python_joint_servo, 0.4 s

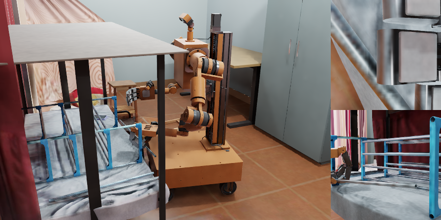R joints 54 -69 -85 -94 19 -27 90, 321 -323 216, -5 99 12, -59 -12 80, 114, tips -130 -31 146, -225 -161 109, -204 -194 105, -174 -219 94. L joints -102 -47 -7 100 91 -64 58, 406 271 46, -6 -6 -100, 88 47 -8, 0, tips -139 69 118, -121 91 111, -67 84 91, -45 108 83. Torso joints 358. Base. Camera 590 2127 964, -17 -92 -34, -98 18 0
right.servo_j([0.950, -1.202, -1.485, -1.638, 0.331, -0.479, 1.568])
right.gripper.move(0.114)
right.move_thumb(-0.130, -0.031, 0.146)
right.move_index(-0.225, -0.161, 0.109)
right.move_middle(-0.204, -0.194, 0.105)
right.move_ring(-0.174, -0.219, 0.094)
left.servo_j([-1.785, -0.820, -0.127, 1.751, 1.597, -1.110, 1.009])
left.gripper.move(0.000)
left.move_thumb(-0.139, 0.069, 0.118)
left.move_index(-0.121, 0.091, 0.111)
left.move_middle(-0.067, 0.084, 0.091)
left.move_ring(-0.045, 0.108, 0.083)
torso.move(0.358)
base.move(0.000, 0.000, 0.000)

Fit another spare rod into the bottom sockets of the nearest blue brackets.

right.move_thumb(-0.131, -0.031, 0.146)
right.move_index(-0.225, -0.161, 0.110)
right.move_middle(-0.203, -0.194, 0.105)
left.servo_j([-1.916, -0.807, -0.092, 1.729, 1.463, -0.970, 1.004])
left.move_thumb(-0.140, 0.069, 0.117)
left.move_index(-0.121, 0.092, 0.112)
base.move(0.000, 0.000, -0.001)
